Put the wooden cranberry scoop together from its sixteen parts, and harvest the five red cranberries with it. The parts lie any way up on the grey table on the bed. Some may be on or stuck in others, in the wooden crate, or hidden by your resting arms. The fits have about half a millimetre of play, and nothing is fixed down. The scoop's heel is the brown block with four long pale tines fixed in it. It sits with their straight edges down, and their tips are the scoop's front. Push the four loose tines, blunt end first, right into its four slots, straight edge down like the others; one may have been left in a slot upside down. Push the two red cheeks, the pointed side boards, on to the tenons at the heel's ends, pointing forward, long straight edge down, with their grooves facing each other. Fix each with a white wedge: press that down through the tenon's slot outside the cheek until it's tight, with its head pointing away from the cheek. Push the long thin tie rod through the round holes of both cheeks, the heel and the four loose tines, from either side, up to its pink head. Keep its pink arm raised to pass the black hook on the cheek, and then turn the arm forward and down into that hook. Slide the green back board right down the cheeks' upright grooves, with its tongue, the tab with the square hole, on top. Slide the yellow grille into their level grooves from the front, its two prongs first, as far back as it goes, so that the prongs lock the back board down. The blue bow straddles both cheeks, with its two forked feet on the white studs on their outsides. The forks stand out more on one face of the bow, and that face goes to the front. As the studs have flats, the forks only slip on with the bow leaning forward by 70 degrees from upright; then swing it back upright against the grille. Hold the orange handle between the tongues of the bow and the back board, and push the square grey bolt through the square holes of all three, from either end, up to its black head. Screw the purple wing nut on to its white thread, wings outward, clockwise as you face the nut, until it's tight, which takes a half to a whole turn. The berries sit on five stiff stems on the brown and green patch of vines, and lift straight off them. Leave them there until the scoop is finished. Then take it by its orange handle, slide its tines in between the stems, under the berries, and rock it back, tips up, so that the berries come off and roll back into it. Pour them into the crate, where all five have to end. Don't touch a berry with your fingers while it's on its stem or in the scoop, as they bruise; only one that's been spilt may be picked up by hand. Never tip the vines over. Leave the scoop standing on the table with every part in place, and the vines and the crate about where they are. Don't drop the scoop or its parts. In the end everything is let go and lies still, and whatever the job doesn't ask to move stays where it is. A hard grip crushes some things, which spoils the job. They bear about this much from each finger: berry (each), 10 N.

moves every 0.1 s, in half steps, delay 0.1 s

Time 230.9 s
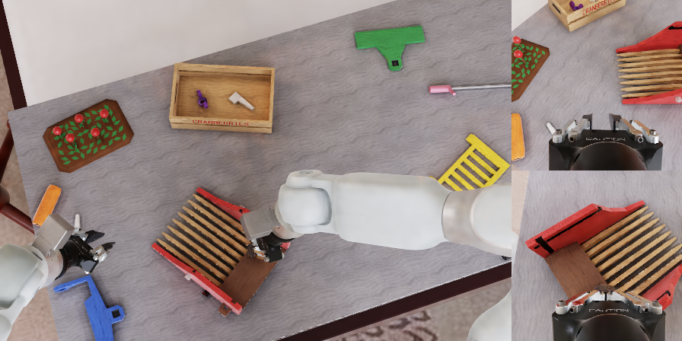C570 R503836326465593488467499594000e596711308 L435821330529586541581500442028e383724222

R504504499 L467510508500466500500
R504504499 L469510509499466498500
R504504499 L467512510498464500500e502488507
R505504497 L469512511500464500500e505482514
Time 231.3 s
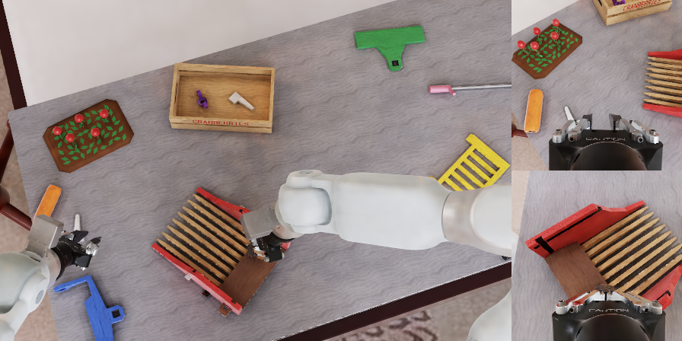C570 R503836326465593488467499594000e596711308 L427823333517587547594500467028e383725221

R504504499 L469512511500466502500
R504504499 L469514511500468502500
R504504499 L475514510500472500500
R504504499 L482510508500478500500
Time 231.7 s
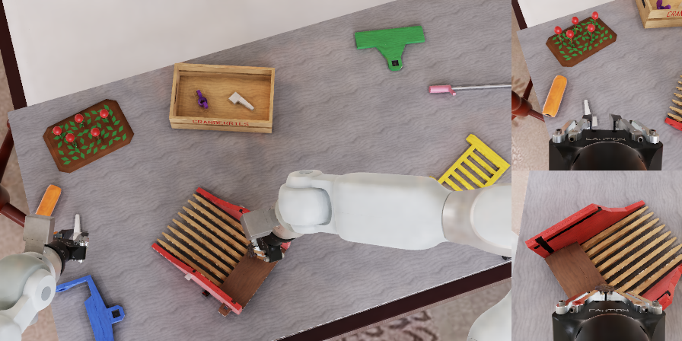C570 R503836326465593488467499594000e596711308 L421825335505587550600500490028e384723224

R504504499 L486510507500484500500e509482521
R504504499 L490510508500488500500e511478523
R504504499 L484512506500490502500
R504504499 L486510507500490500500
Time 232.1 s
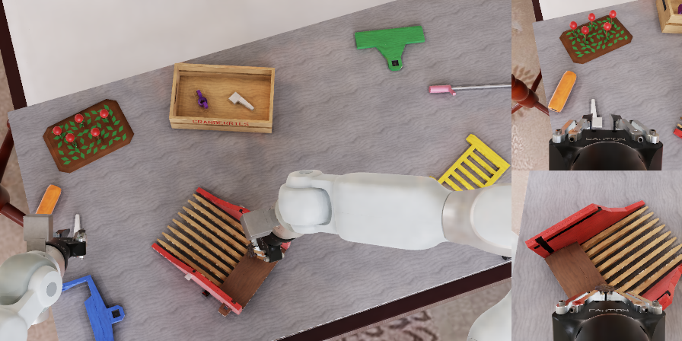C570 R503836326465593488467499594000e596711308 L419827337500586550600500500028e385721227

R504504499 L486512505498488500500
R505504497 L486510505500488500500
R504504499 L490506506500492500500e506488516
R504504499 L495504503e507486512
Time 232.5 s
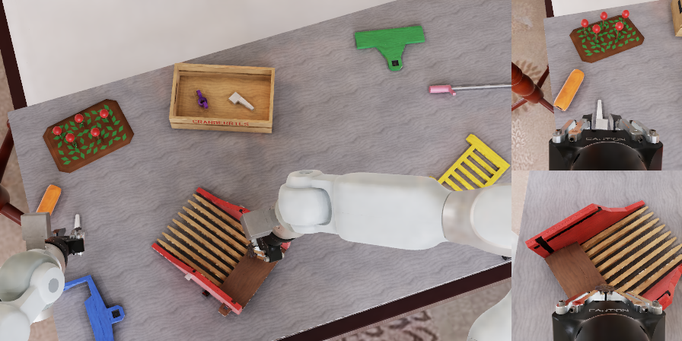C570 R503836326465593488467499594000e596711308 L417829337497587550600499507028e386721229

R504504499 L497500503
R504504499
R504504499
R505504497
R504504499
R504504499
R504504499
R504504499
R504504499
R504504499
R504504499
R504504499
R505504497 L499520514500504500500
R504504499 L500542527502506500500
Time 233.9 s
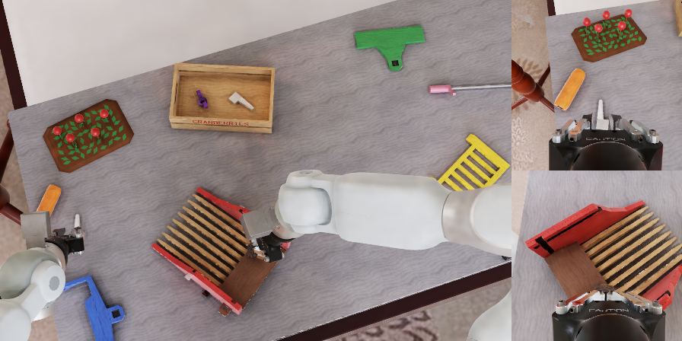C570 R503836326465593488467499594000e596711308 L417830339497587550600499506028e387721231

R504504499 L496548526500504500500
R504504499 L497544520498504500500
R504504499 L495530519
R504504499 L499522512
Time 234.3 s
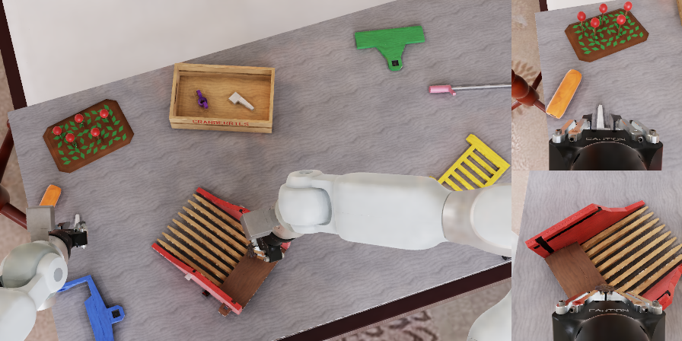C570 R503836326465593488467499594000e596711308 L416839344499587550600499504028e389723237

R504504499 L501510506502502500472
R504504499 L500504502502502500472
R504504499 L500502500500500500483
R504504499 L499502498498500500493
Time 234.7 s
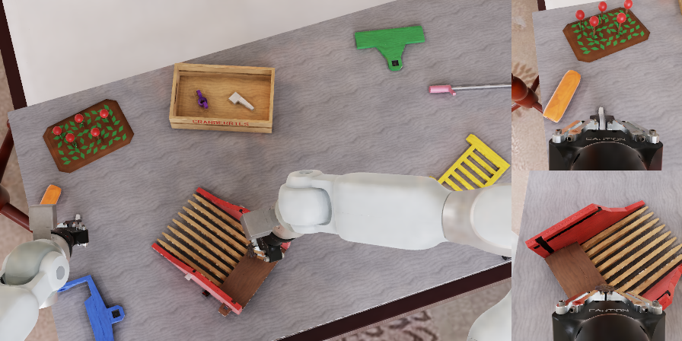C570 R503836326465593488467499594000e596711308 L416840345499586551600499503008e389724239

R505504497 L499502498500500500493
R505504497 L500502500500500500493
R504504499 L500488498
R504504499 L500476498
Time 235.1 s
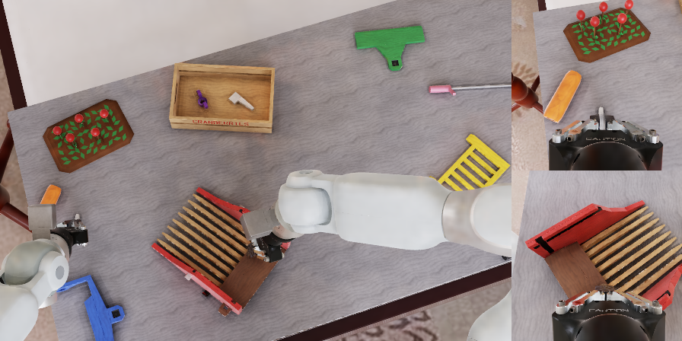C570 R503836326465593488467499594000e596711308 L416840344499587550600500503008e389723238

R504504499 L501446502
R504504499 L501426502
R504504499 L504446507
R504504499 L503480505
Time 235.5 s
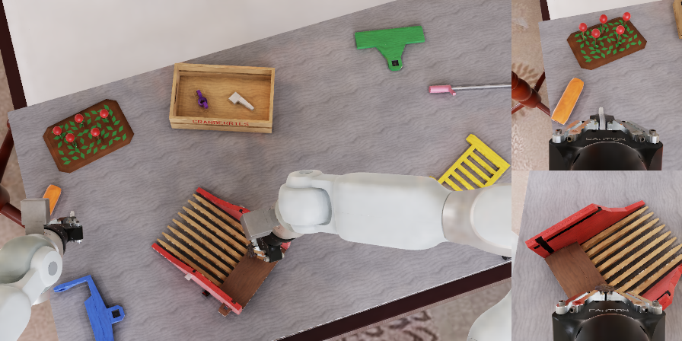C570 R503836326465593488467499594000e596711308 L416829345499586551600500503008e388720235

R504504499 L503500497
R504504499
R504504499
R504504499
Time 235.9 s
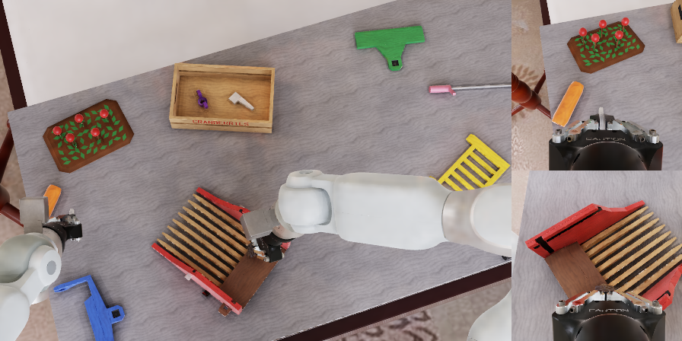C570 R503836326465593488467499594000e597710308 L416829345499586550600499503008e388720233

R504504499
R505504497
R505504497
R504504499
R504504499
R504504499
R504504499
R508476500 L532464506507498487493
R514448501 L561430513514498475493
R501440506500508508500 L568428517517498473493
R485446509502516517500 L559446512516498475493
R487458503500516518500 L551460508513500479493
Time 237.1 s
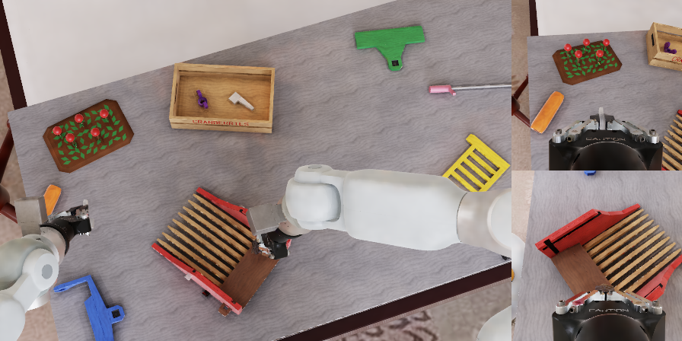C570 R505828326462592490473499596000e602708305 L428817347513580559598481504008e386720228

R483462502499516520500 L551460508513498479493
R480464505501520521500 L559458510514498477493
R483470502500516518500e535502482 L554464507512500478493
R484472500499516520524e533504481 L551464508512500478493e492524484
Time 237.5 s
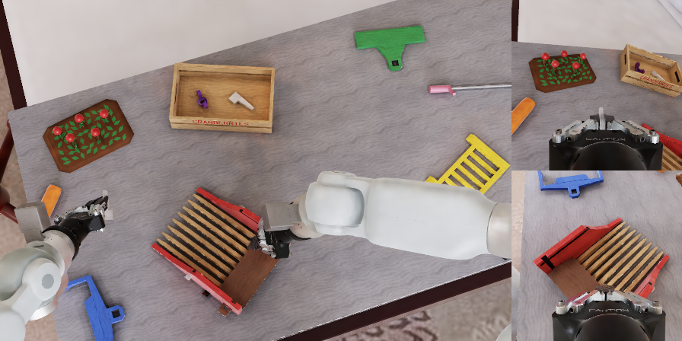C570 R502823326449586495485498599000e612710301 L439808349524571566594465503008e384722224

R484470506501520521524 L555462509514498475493e492528484
R487474503500516518519 L552466507513498479493
R484472500499516520505 L552468507512500478493
R482470506499520520500 L559462510514500475493
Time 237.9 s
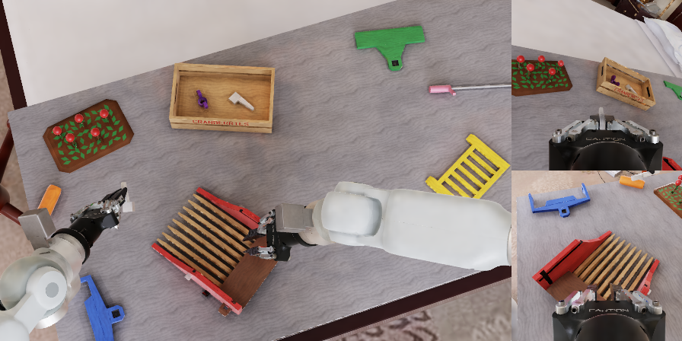C570 R500819327438579503500496600023e618712297 L450800351535559573586450499008e383726222

R485474503500516518500 L550470508511498480493
R483472502499516520500 L554470505511498480493
R483472504499520522500 L562462509514498475493e499528504
R485476503500516518500 L556470506512500478493e499530506
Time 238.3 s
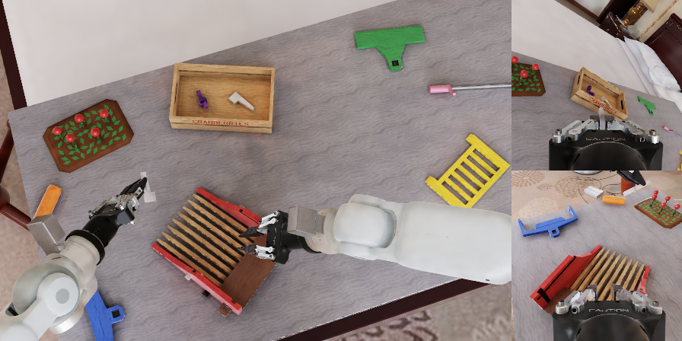C570 R498815328429570511514498599023e625717294 L460792353542545579577436495008e383729223

R485474501500516518500 L552470507512500478493
R482468506501520523500 L557464510514500475493
R485476503500516518500e522530485 L552474505511500482493
R485476503499518520500e522532487 L527492500504500493493
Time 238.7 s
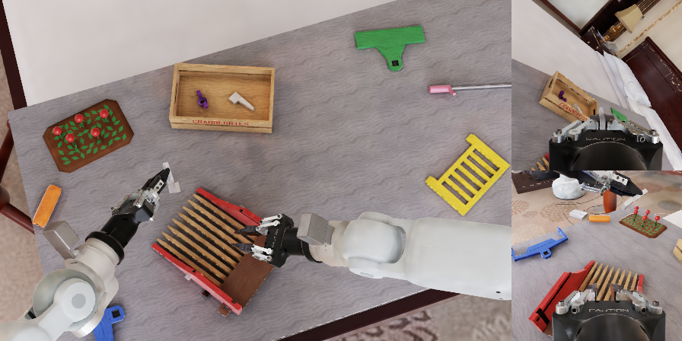C570 R496812328423561520526501597023e629722291 L470786354547531583567426490008e384733225

R482466508500524527500 L510498500
R483468504498526526500
R481468503498526526500
R481468503499524529500
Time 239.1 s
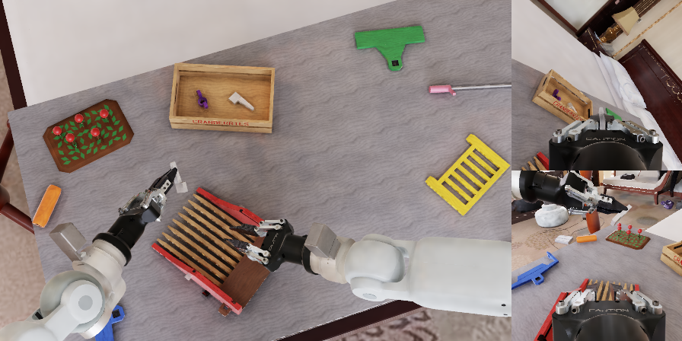C570 R492807330418546535543508590023e631728290 L471786354547530583566426490008e384734226

R483470504497524528500
R483472504498526526500
R479470503500526527500e486544513
R477470501499524529500e482550516
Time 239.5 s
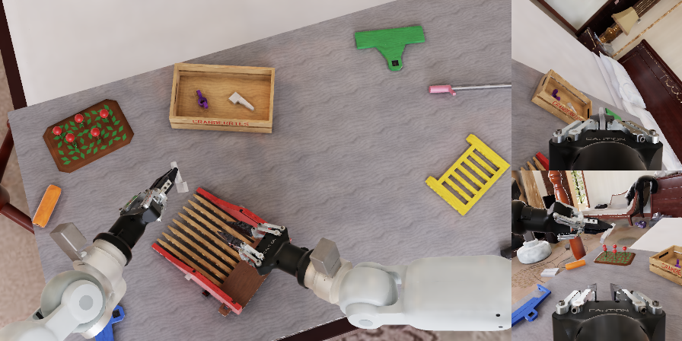C570 R490802332419531551557518580023e629735292 L471786354547530583566425490008e384734226

R481472503497524528500
R478472505498524526500
R478470505498526526500
R476470504497526528500
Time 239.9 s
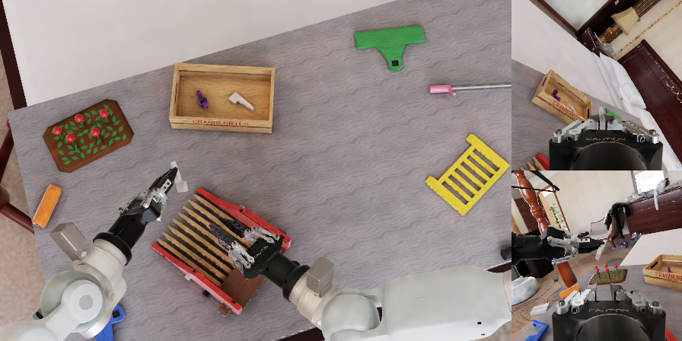C570 R487797334427517566567532567023e623746296 L471786354547530583566425490008e384734226

R476470504499524529500e461588507
R477474509500524527500e464600495
R484480515496524526500
R485482509498514518500
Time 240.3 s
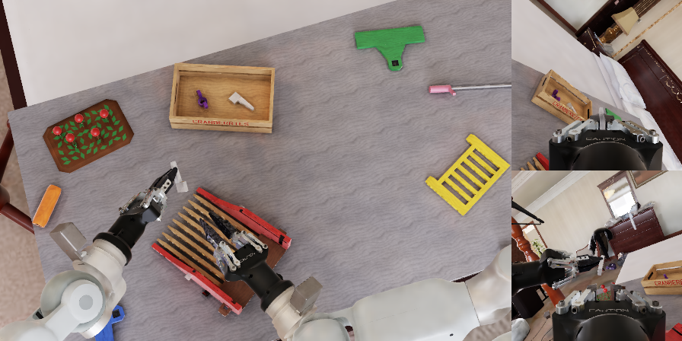C570 R483793335438505578571545554023e615761297 L471786354547530583566425490008e384734226

R489484512501510513500e486558482
R492486515500510510500e490564475
R494492515498512510500
R492484517500510510500
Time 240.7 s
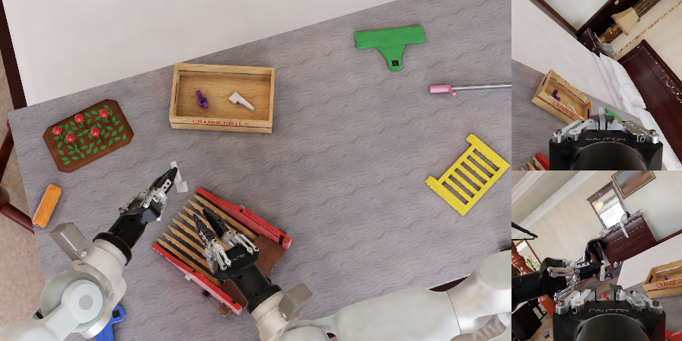C570 R481791337443501582571550549023e611772294 L471786354547530583566425490008e384734226

R490484514500508510500e483552477
R492484515502510511500e487560468
R498494510498506508500
R500494508
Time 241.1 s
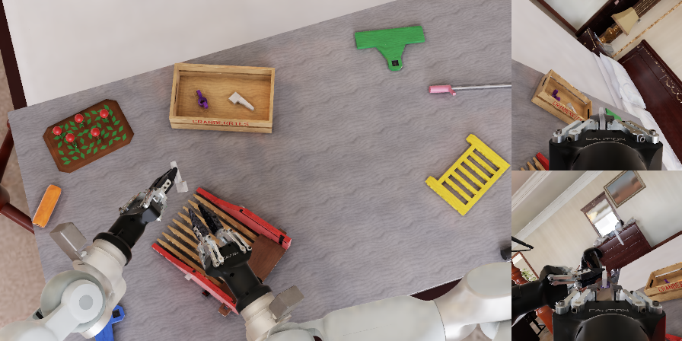C570 R479790338446499584570554546023e608779292 L471786354547530583566425490008e384734226

R504490509
R504490507
R502490507
R502490507
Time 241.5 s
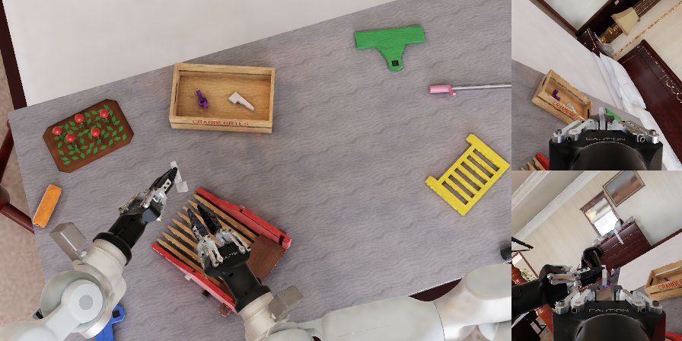C570 R479790338446499584570555546023e608779291 L471786354547530583566425490008e384734226

R503494505
R501496504
hold
hold
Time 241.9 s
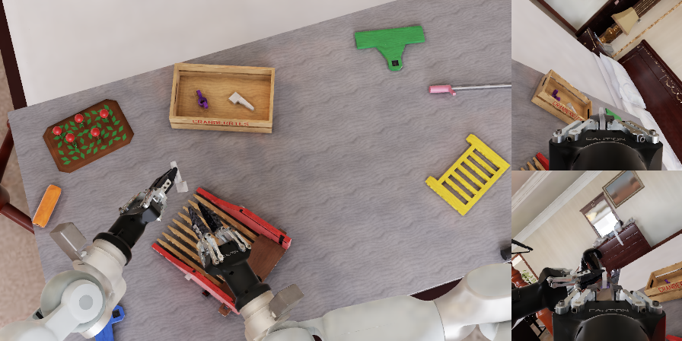C570 R479789339447498585570555545023e608779291 L471786354547530583566425490008e384734226

hold
hold
R492502515502502500500
R485504527
R485502527e492530482
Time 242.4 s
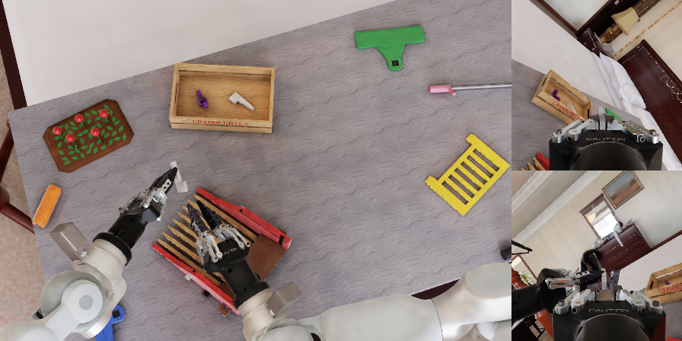C570 R478790342447498585571555545023e607781291 L471786354547530583566425490008e384734226

R488500522e496538472
R494508517
R492506515
R492502515e492524484
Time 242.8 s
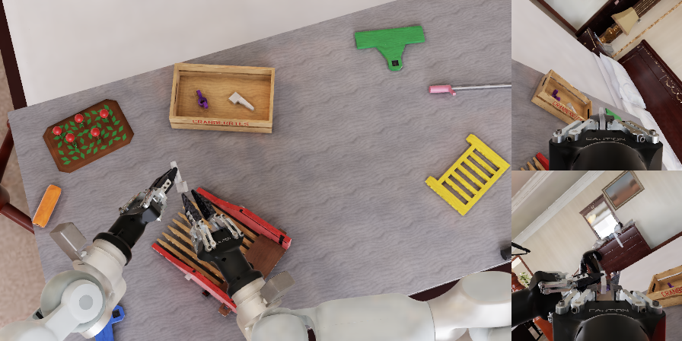C570 R476790346448497585571555545023e605785288 L471786354547530583566425490008e384734226

R494500509e496528476
R496504507
R494504509
R493502511
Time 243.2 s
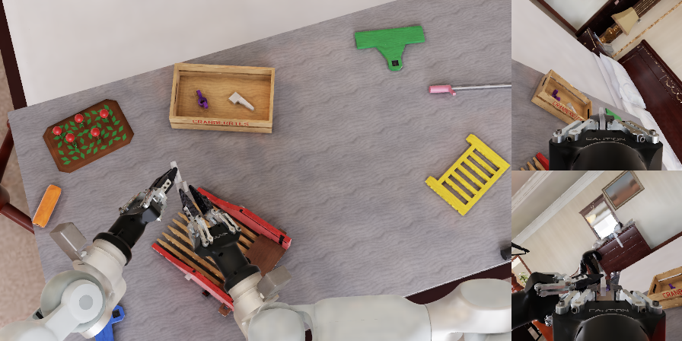C570 R475790348448497585571555545023e605788286 L471786354547530583566425490008e384734226

R495500505502500500477e495516488
R496498501502500500477e495516486
R500506498500502500487
R499504498500500500494
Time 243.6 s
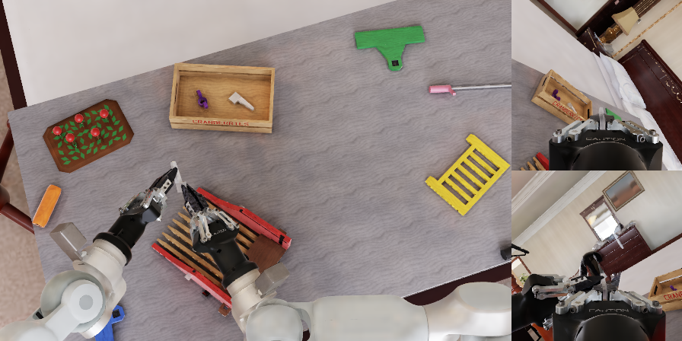C570 R474789349448496585571554545007e604789285 L471786354547530583566425490008e384734226

R499504498498500500494
R499504498498500500494
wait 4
L500498500500500500514
L500498500500500500513
L500498500500500500510
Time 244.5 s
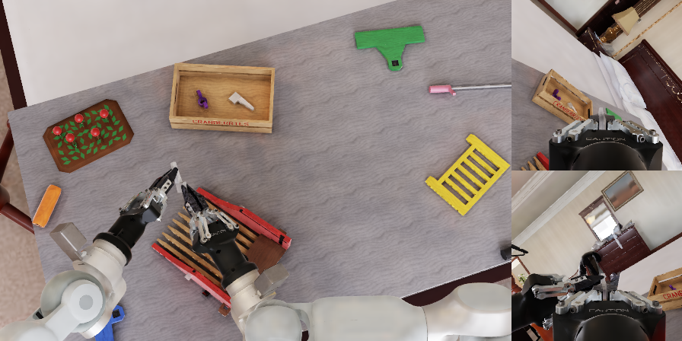C570 R474790348448497586571555545007e604790285 L471786354547530583566426490017e384734226

R500496502
R500494502
R501496502
R501496502
L493496486
L485492476
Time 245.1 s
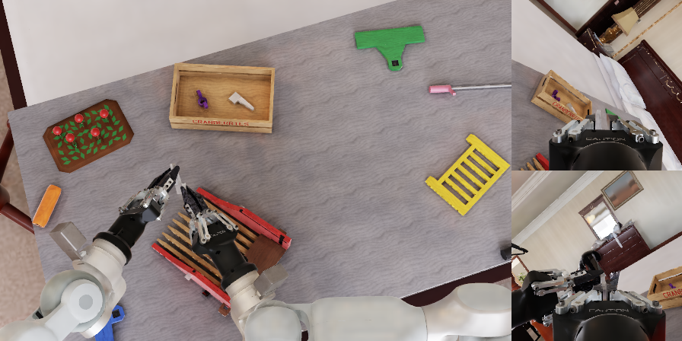C570 R474790348448497585571555545007e603790285 L471785353547530583566425490019e384733225

L488494481
L492496484
L494496484
L491496485
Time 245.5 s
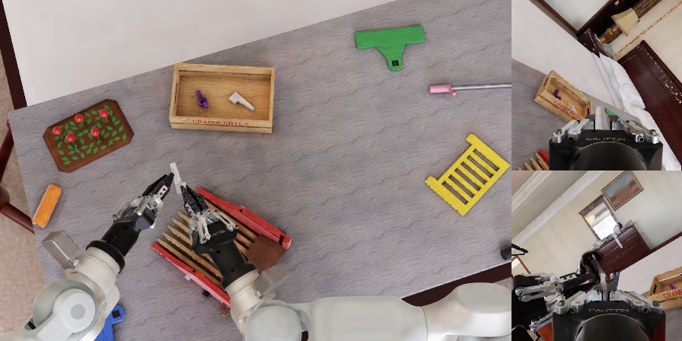C570 R474790348448497586571555545007e603790285 L469784350547530583566425490019e382733220

L493496486
L493498486
L493498486
L493496486
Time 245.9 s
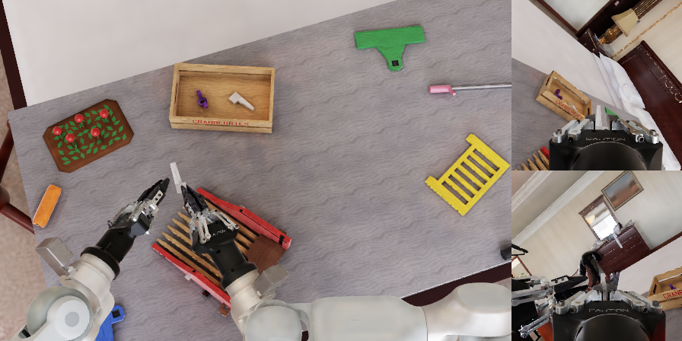C570 R474790348448497586571555545007e603790285 L467783347547530583566425490019e382733216

L496498491
hold
hold
hold
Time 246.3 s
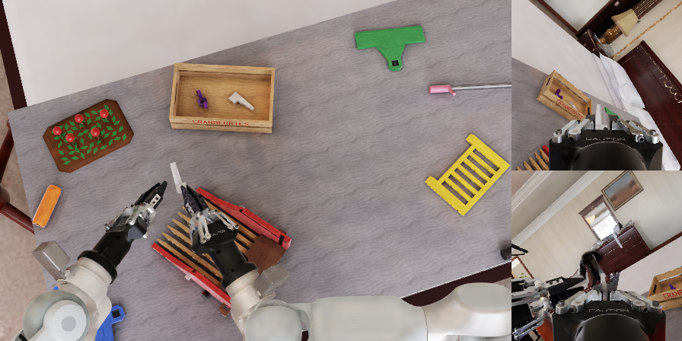C570 R474790348448497586571555545007e604789285 L467783346547530583566425490019e382733215

hold
R508472500505500497493
R518442500510502494494
R522426501512502495494
R513452499507500498493e511496497
R512450503514502493493e505500497
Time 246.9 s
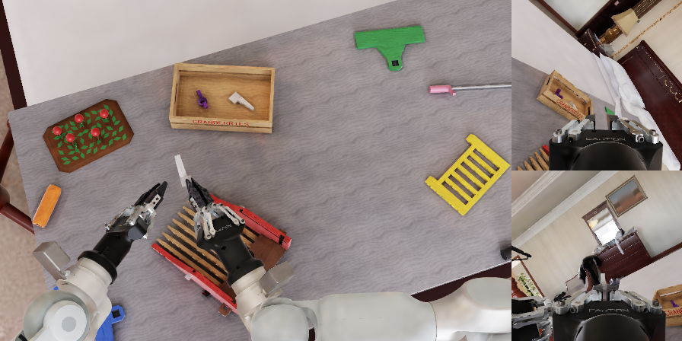C570 R478778349449493586573549548007e606786287 L467783346547530583566425490019e382733215

R513442505520504486493
R511440507519504488493
R508436508524506485493
R508432508529508480493
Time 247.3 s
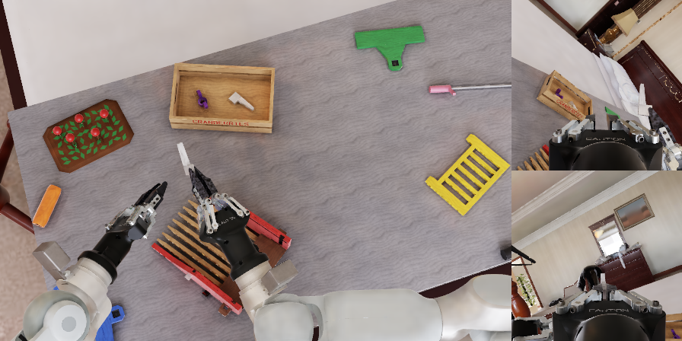C570 R480766351451485586579533551007e607784288 L467783346547530583566425490019e382733215

R505458505517504488493
R503464505517504488493e500496502
R503452505527506482493e499494504
R502442507529506480493
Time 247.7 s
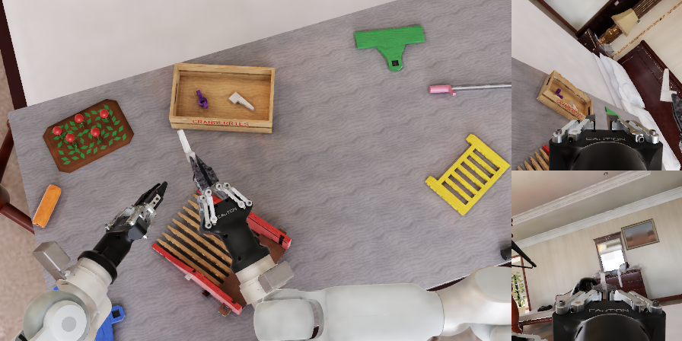C570 R481755352452475584584515552007e607780291 L467783346547530583566425490019e382733215

R500446508530508478493
R501448506532508479493
R499452506530508478493
R499452504530508478493
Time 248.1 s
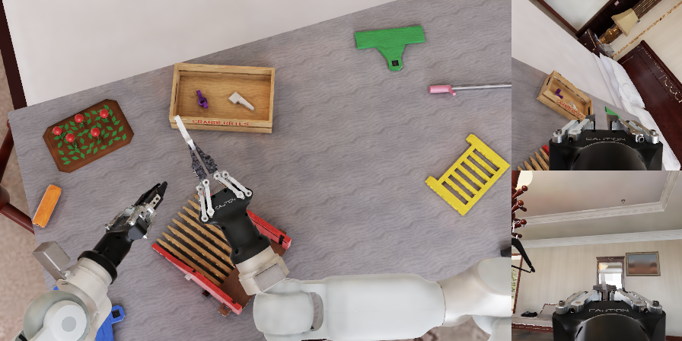C570 R481743353452464580587490548007e607776294 L467783346547530583566425490019e382733215

R498452501530508478493e504482507
R498456501530508477493e507484506
R497456503530508478493
R498456501532508479493
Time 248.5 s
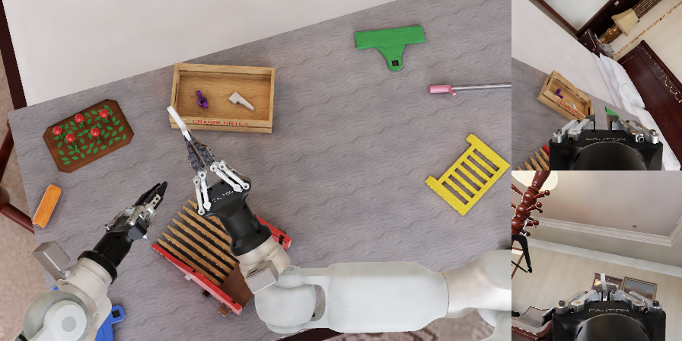C570 R481732353449454573586466538008e608771297 L467783346547530583566425490019e382733215

R495460497532506479493
R495464497530508478493
R495464497530508477493
R493464494530506477493
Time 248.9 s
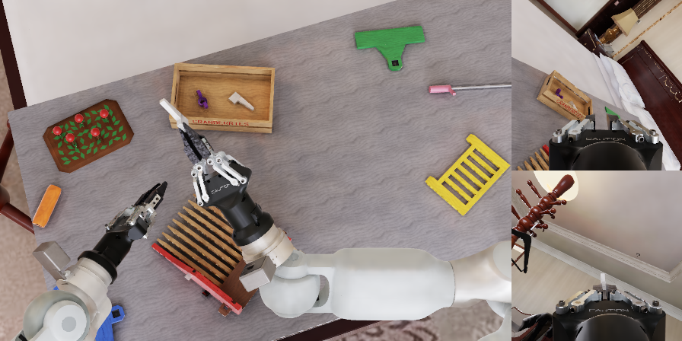C570 R479723351444446564580445524008e610764299 L467783346547530583566425490019e382733215

R497464495532508479493e514474503
R494468490532506479493e514476501
R494470490530506478493
R496470491532506479493
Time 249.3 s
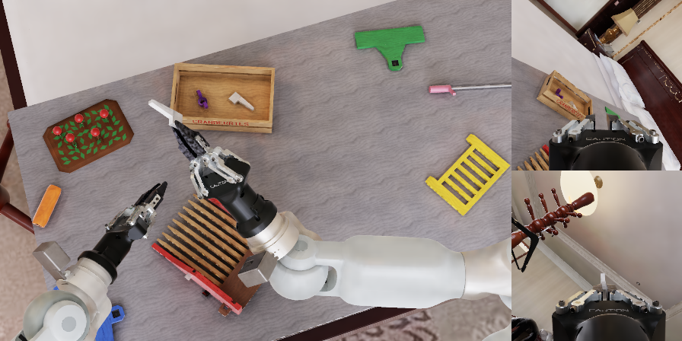C570 R478715348438442553571430506008e613757300 L467783346547530583566425490019e382733215

R495472488532506479493
R493476488532506479493
R492476484532504479493
R494480484532504479493
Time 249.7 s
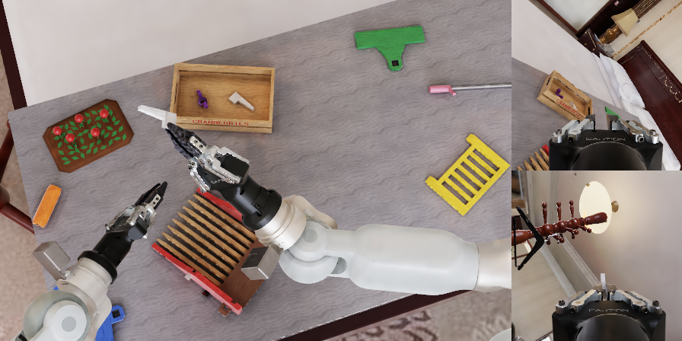C570 R476709344430441540559420486008e617750300 L467783346547530583566425490019e382733215

R494482482532502479493
R492486482532502479493e518476492
R494486482531502481493e516480492
R498492491517502490493
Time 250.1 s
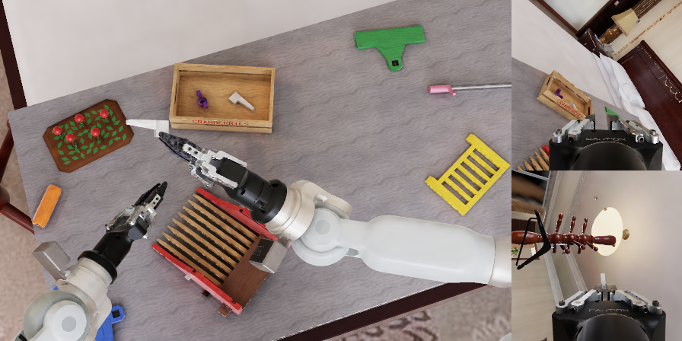C570 R474706339422444527546418466008e620743299 L467783346547530583566425490019e382733215

R500494492515502489493
R496500485520500486493
R497494487519500488493
R497500497510500494493
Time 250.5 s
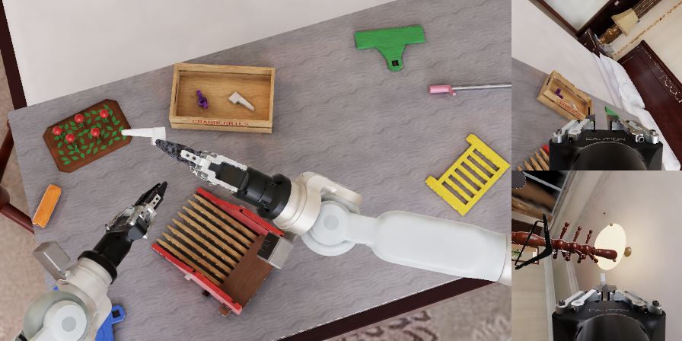C570 R473704336417448520540420455008e622740298 L467783346547530583566425490019e382733215

R499500496510500494493
R497504489515498489493
R498502489517498490493
R498504491517500490493
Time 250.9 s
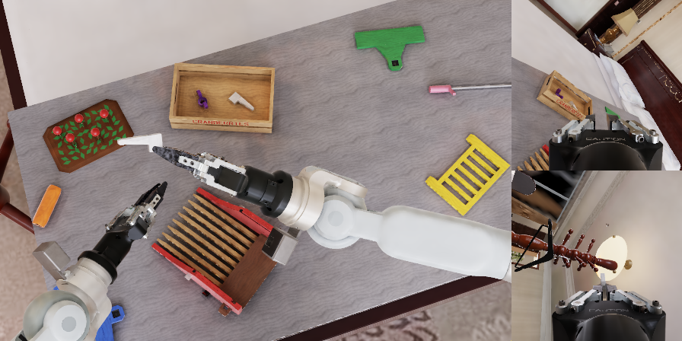C570 R473704333414451514536422448008e623737297 L467783346547530583566425490019e382733215

R499504498508500494493
hold
R500502502
R500502502
